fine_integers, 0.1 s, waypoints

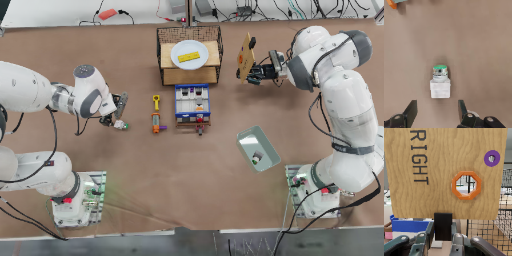R 500 -237 137, -3 100 0, 100 3 0, 26. L 311 379 80, -2 2 -100, -97 23 2, 58. Camera -185 17 1055, 40 -1 -91, -4 -100 -1
49960,-23709,13717,-11855,-12188,-11902,2645,31086,37893,8003,19465,-24584,-398,5765

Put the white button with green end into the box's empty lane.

49962,-23711,13720,-11924,-12187,-11866,0,30875,37977,7369,19291,-24683,-101,5721
